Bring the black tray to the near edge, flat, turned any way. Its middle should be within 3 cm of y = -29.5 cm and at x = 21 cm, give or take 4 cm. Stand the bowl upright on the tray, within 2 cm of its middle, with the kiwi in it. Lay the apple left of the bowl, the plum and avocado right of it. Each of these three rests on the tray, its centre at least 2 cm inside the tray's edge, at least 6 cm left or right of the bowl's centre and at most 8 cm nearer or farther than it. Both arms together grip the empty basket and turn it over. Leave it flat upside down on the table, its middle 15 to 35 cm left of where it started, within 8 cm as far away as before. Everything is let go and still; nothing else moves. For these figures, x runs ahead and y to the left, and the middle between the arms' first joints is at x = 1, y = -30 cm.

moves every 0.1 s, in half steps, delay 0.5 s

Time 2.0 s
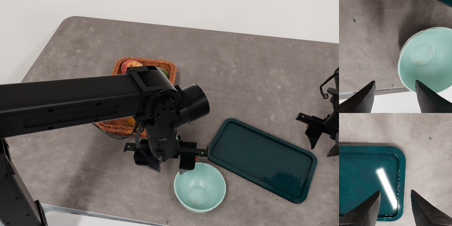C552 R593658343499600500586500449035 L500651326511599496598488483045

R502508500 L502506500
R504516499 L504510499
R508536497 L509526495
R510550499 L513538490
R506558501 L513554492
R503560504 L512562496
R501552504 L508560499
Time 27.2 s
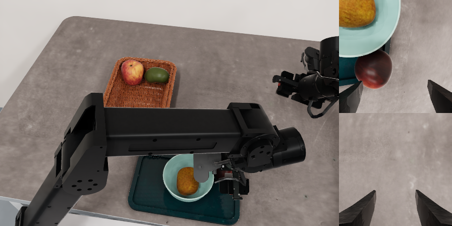C552 R578649382479581554594533487046 L529645343501586550501450586074

L443512617500516498495
L444516619500516498495
L444518619500516498500
L446522619500514498500
L451524616502514498500
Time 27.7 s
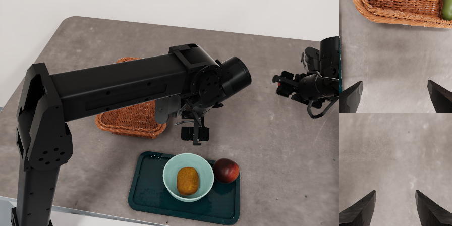C552 R578649382479581554594533487046 L512643368501588548506452587074

L455522613504512497500
L471516585504512497500
L486508556504510497500
L504500526501508496500
L508496511501504496500
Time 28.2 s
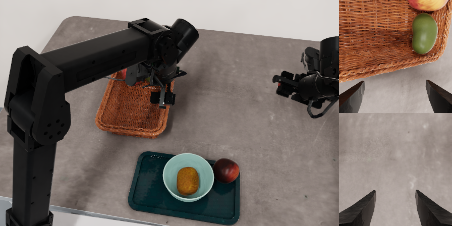C552 R578649382479581554594533487046 L495649396504589546511454588070

L509496505
L506496503
L506496503
L506496503
L506496503
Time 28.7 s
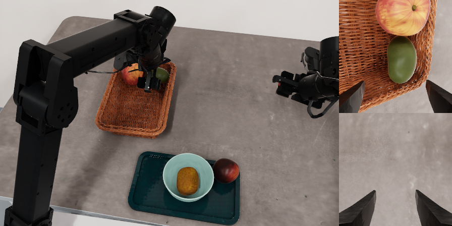C552 R578649382479581554594533487046 L490652408506589546514453587070

L504498501
hold
hold
hold
hold
hold
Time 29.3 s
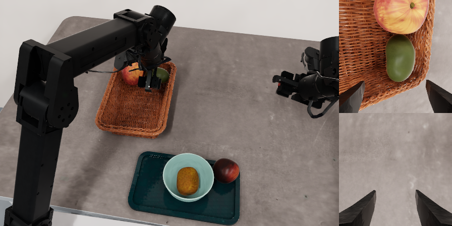C552 R578649382479581554594533487046 L490652409508588547514453587070

hold
hold
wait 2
L501506504504500499500
L499514506506500499500
L500530518512500498500
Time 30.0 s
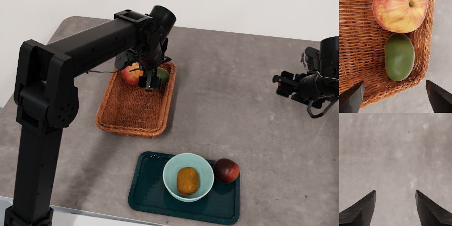C552 R578649382479581554594533487046 L491652409508588547514453587070

L500540528518500498500
L502556546516500498500
L506566558510498501500
L503562552
L501546540
L500522528
L499514520
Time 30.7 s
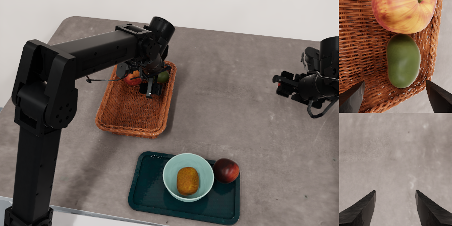C552 R578649382479581554594533487046 L492660412511584553515446583070

L498506514502498500460
L497508508500498500460
L497502505500500500460
L497496505500500500460
L497498505500498500460
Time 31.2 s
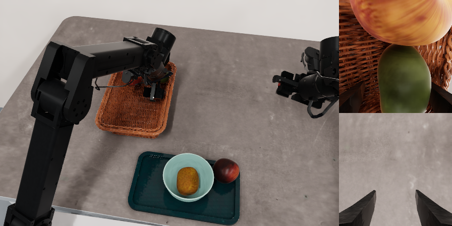C552 R578649382479581554594533487046 L493670419510583554514445582064

L497498505500498500460
L497498505
L497498505
L497498505
L497498505
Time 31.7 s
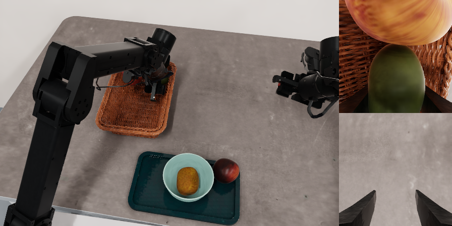C552 R578649382479581554594533487046 L493671419510584554515445582046

hold
hold
hold
hold
hold
hold
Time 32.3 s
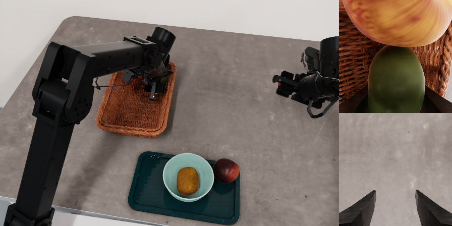C552 R578649382479581554594533487046 L493670420510583554514445582046

L500492498
L499486494
L497452476500502502490
L497420462502504502490
L512408428507510505490
L527416401507516507490
L544434379506522511490
L550444376508522511490
L551460374508522513490
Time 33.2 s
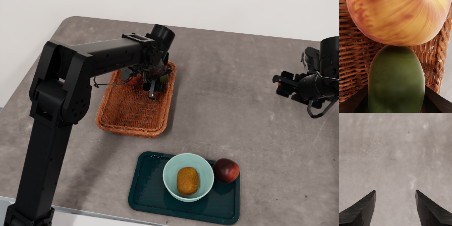C552 R578649382479581554594533487046 L492662417510583555514444582046

L554468376510522511490
L554474376512524511490
L555478373512524513490
L557486373512524513490
L555494373512522513490
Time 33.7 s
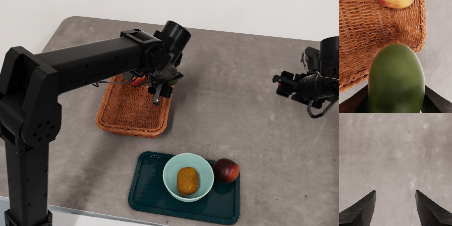C552 R578649382479581554594533487046 L504645388514580559533440573046

L553502374512522513490
L553506374512522513490
L552516376512522513490
L552526378512522513490
L551540384512520511490
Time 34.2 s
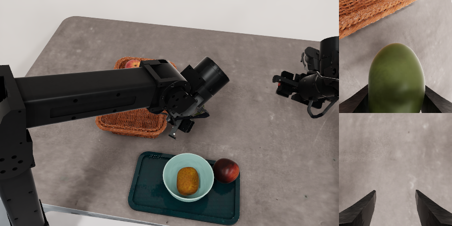C552 R578649382479581554594533487046 L518641361520576562551438560046

L549552388511518509490
L534574411509516507490
L523586432509514505490
L504584469506508503490
L493574493506506501490
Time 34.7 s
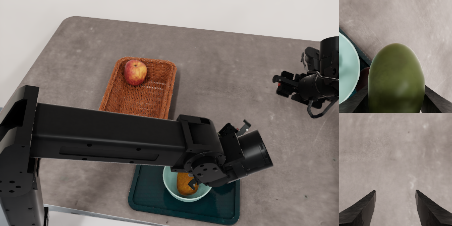C552 R578649382479581554594533487046 L533647328526572565568439540046

L490550503
L493538505
L495522505
L495514505
L494506503
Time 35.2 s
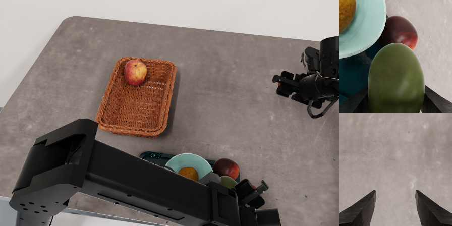C552 R578649382479581554594533487046 L536666317529570565574440531046

L494506503
L492504501501500504520
L492502501501500504520
L492502501501500504517
L494500503
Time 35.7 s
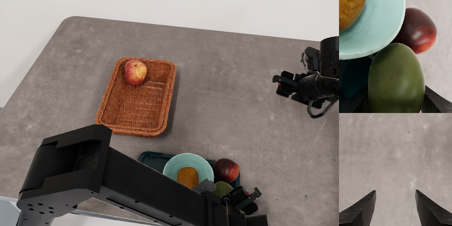C552 R578649382479581554594533487046 L536670318530569565573439531046

L496500501
hold
hold
hold
hold
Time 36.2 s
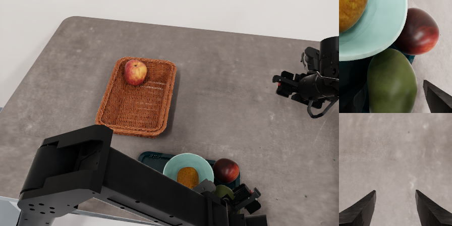C552 R578649382479581554594533487046 L535670318530570565574440531064

L495494495
L492486489
L478454473
L467426462499500504500
L448398489497500510500
L435390523494500515500
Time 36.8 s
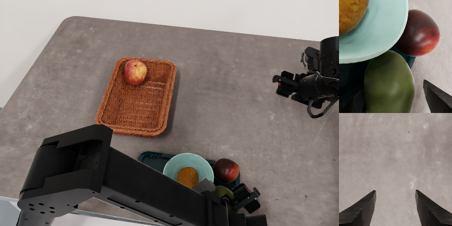C552 R578649382479581554594533487046 L534669317529570566574440531064

L424406567493500519500
L423428589491502523500
L426450607489504526505
L432458610489506526506
L437468616489508524507
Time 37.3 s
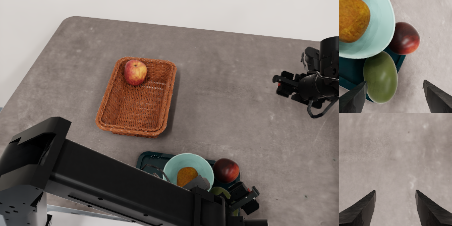C552 R578649382479581554594533487046 L526651315527571565576442531064

L442474619487508524500
L444482621487508524505
L446488622487508524500
L448498624489508524505
L451502626489508524500
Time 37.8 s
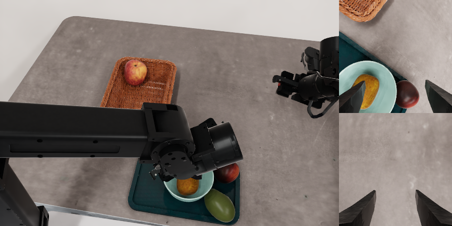C552 R578649382479581554594533487046 L507637344511580560585461536071

L451508628489508522500
L451512628489508520500
L451522628490508517500
L455530627490506517500
L460546619492506515500
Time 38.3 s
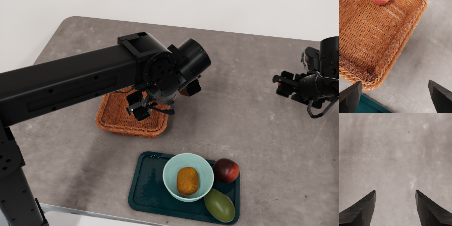C552 R578649382479581554594533487046 L493635376496585552591482538078

L463558610492506513500
L478552576495506509500
L490542548497504505500
L503518522
L506506513
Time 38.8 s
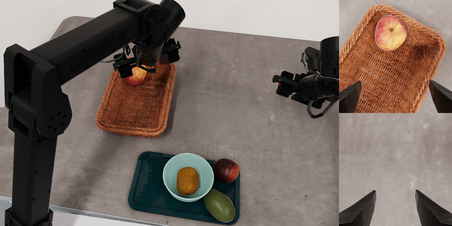C552 R578649382479581554594533487046 L481641403484587547593497537078

L507500507
L507500507
L505500507
L505500507
L505500505
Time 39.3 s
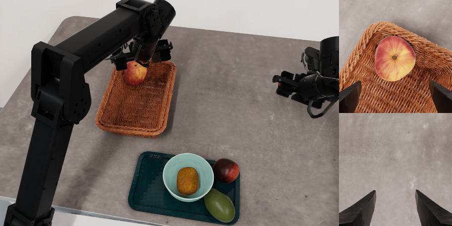C552 R578649382479581554594533487046 L477649413480588544594504535078

L505500503
hold
hold
hold
hold
L496508501500502500505
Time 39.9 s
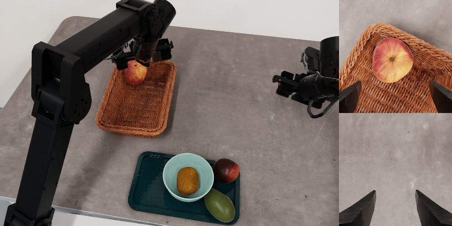C552 R578649382479581554594533487046 L478649414481587545594503535078

L492514503498506502505
L487532510497510506500
L484546518497514508500
L484566528497512506500
L485576536498506502500
L488564532
L491550523
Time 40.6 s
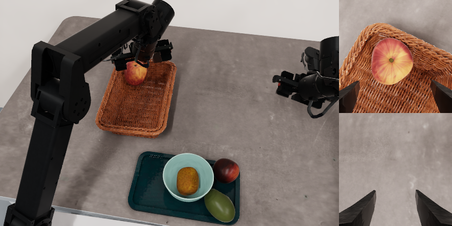C552 R578649382479581554594533487046 L476653416482588545595504531082

L496530515
L499520508
L500512502498502500460
L500506500500502500460
L502502498500502500460
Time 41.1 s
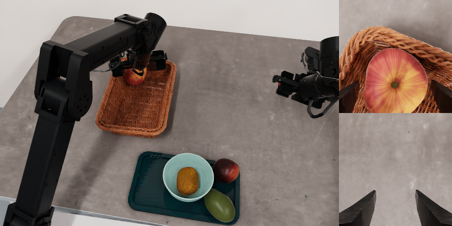C552 R578649382479581554594533487046 L472666422482588545596506529082

L502498498500500500460
L501498496500500500460
L499498496500500500460
hold
hold
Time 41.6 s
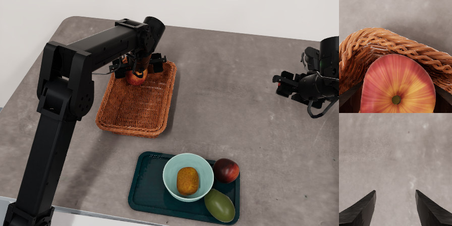C552 R578649382479581554594533487046 L473668423482588544596506528069

hold
L501492496
L501484494
L505454479500504502490
L510424466500508500490
L509412430500518500490
L504422398498526502490
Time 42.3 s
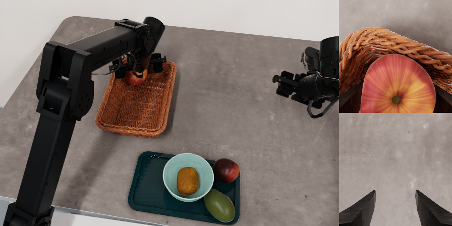C552 R578649382479581554594533487046 L472668423482588545596506528069

L503438378498534502490
L505448376502538500490
L505460374502542500490
L507464374502546500490
L508472370502548498490
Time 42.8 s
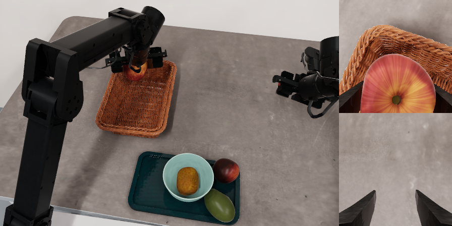C552 R578649382479581554594533487046 L473653411486588545598506519069

L510478367502548498490
L512488367500548500490
L512494365500548500490
L511508363500546500490
L513518363500544500490
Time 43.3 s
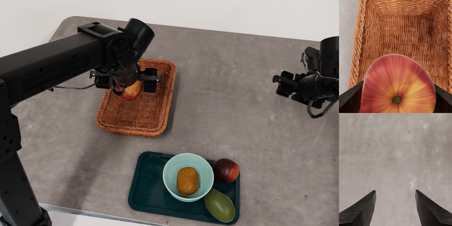C552 R578649382479581554594533487046 L473642376504588548598505483068

L523540372498540500490
L528556381500536500490
L533576417502530500490
L538582450504522497490
L538572483503512495490
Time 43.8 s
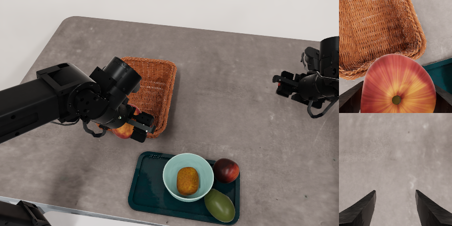C552 R578649382479581554594533487046 L477643344522587543585505448068

L536558497503506494490
L529538506503502494490
L523528505503500495490
L517516504
L510508503
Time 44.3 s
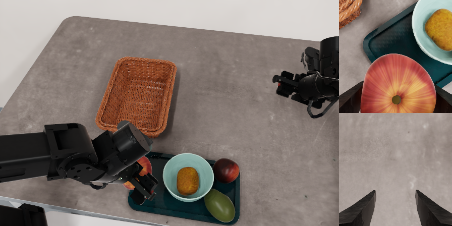C552 R578649382479581554594533487046 L482661328528589537572506431068

L505500503
L503498504
L500498502502500498515
L500498502502500498515
L500498502502500498513
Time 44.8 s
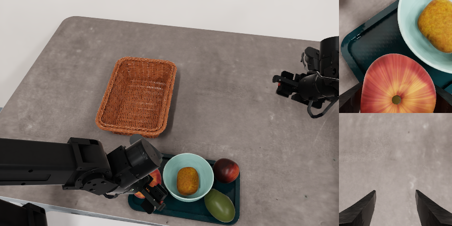C552 R578649382479581554594533487046 L487668328529588537571505430068

hold
hold
hold
R490500503 L500492500
R479502507 L500484500
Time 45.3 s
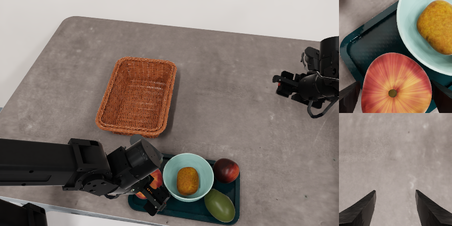C552 R578649382479581554594533487046 L487668328531587537571505430082

R450504515 L500452502500496500500
R429506524 L501420504498494498500
R407506531502504500500 L480404531495486493500
R400506536502506500500 L457404554493480491500
R396506538504506499500 L440428579490476489489
R398508538504506499500 L434450592490476485489
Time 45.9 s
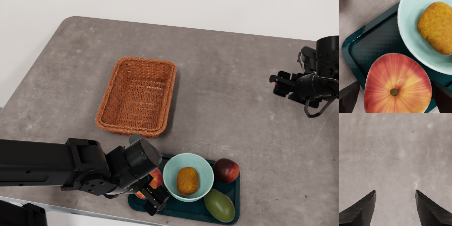C552 R571649384479582554594533488046 L487662329531587538572505431082

R398508536504506499500 L431474600488474484482
R398508536502506500500 L436480606489474479487
R398508536502506500500 L440492609491474479481
R400512534502506500500 L443496613493476477487
R399514532500506498500 L443506615493476479490
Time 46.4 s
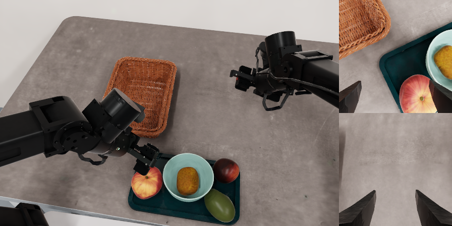C552 R546650391479581556594532489046 L475645347530586541586494450070

R399514532500506498500 L443510617495476478500
R409514527500506498500 L451518612497478480500
R420516523 L456524607498482482500
R448516517497504496500 L477522580498488488500
R469516510 L495518553501494490500
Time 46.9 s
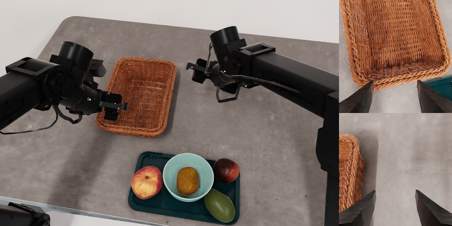C552 R519651400479579558594533488046 L458647373531586541594477475047

R493512505 L508506525501500494500
R500510502 L508498513
R504510499 L507492505
R504512499 L506494503
R504512499 L506494503
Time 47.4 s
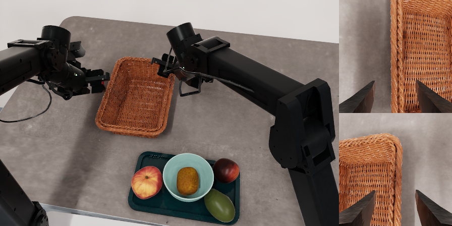C552 R503652405480578559594533488046 L449654391533584542594470488046

R504512499 L506494503
R502510500 L504496501
R502508500
R502504500
hold
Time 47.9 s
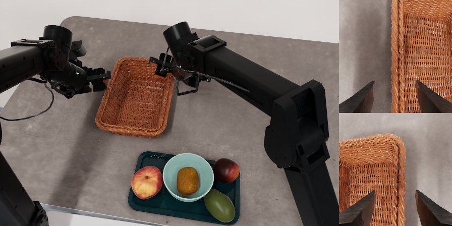C552 R503652405481579559594533487046 L450654392534584543594469487046

hold
R499512510 L505514507
R497524521 L510526515
R493544537 L520546528
R488554548 L527558535
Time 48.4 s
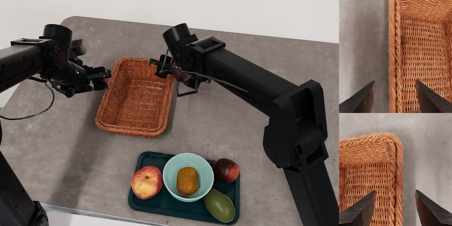C552 R504654405482579558594532486046 L450654393535584543594468487046

R488550544 L522558531
R489540534 L516548526
R491520523 L508530517
R494510515 L505520509
R497504506500498502460 L503508506502498502460
R498502502500498502460 L500506502502498502460
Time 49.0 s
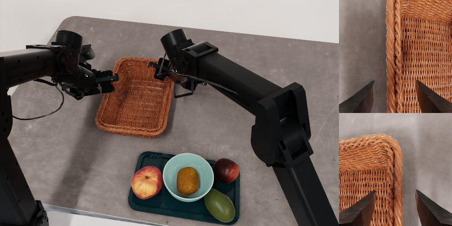C552 R502665413483580558594531485046 L455664399535584542594467487046

R498500502500498502468 L498506500500498502468
R496496503500498502488 L498506498500500502483
R494496501500498502488 L497506496500500502484
R494496499500498502488 L497508496501500504484
R494496499 L497506496
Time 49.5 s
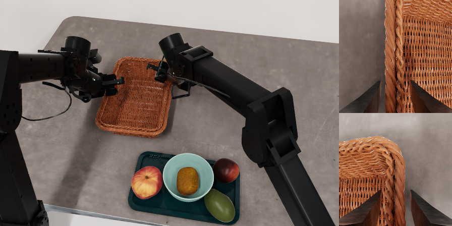C552 R502668415483579558594531485012 L456667401535583543593467488017

R494496501 L497506496
R496496501 L497506496
R496496501 L497506496
R496498501 L497506496
R496498501 L497506496
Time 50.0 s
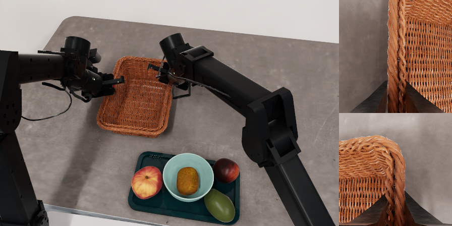C552 R502668415483579558594531485012 L457667401536582544593466488016

R496498501 L497506496
R496498501 L497506496
L497504496
L497504496
L498504498
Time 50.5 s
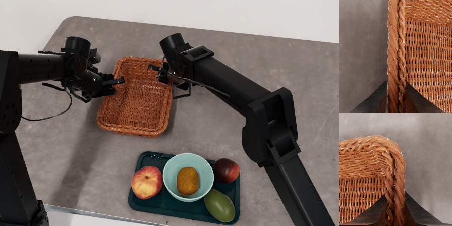C552 R502668415483579558594531485012 L457667401535582544593466488016

L498504498
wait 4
R500488500502500502490 L498490500498502502490
R500480500503502504490 L498476500499502504490
R501454496504504512490 L498442500502506512490
R505430493504508516490 L500410502502508514490
R503404494510514527490 L503374508507512523490
R501396492513518537490 L503358508508514531490
R496402488514520546490 L505354503512516541490
R494408489517522550490 L504354501512518545490
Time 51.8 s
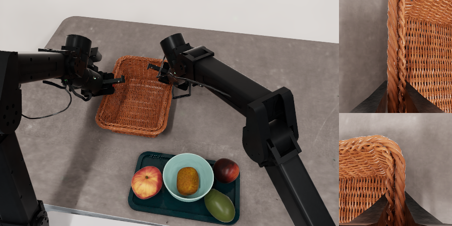C552 R501666414479579557592536484012 L456662401530585543595474486016

R490416487520524556490 L506356499515520550490
R486420488522526560490 L508360499517522552490
R481428491527528561490 L511370494521522554490
R479432491529528561490 L513378492525522553490
R477436495532530558490 L516390488527522551490
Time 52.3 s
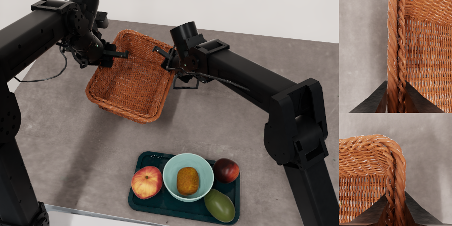C552 R500647411465565568573564477012 L457630403508588548595507471016

R478438499534530558490 L518398487529524551490
R476442503536530558490 L520410485533524548490
R475444506538530559490 L522416483537524547490
R477446509542532559490 L521428479539524545490
R481450511542532557490 L523438479538526543490
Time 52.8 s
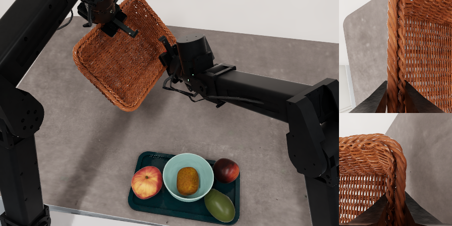C552 R494637407456536583537591480012 L461604403482576562576551459016

R484452516544532555490 L521448477542526539490
R486452518546532552490 L521454477546528538490
R494458515543530547490 L517466477543526530490
R502462514538528541490 L516472482540524525490
R508468511528520528490 L511476490530518512490
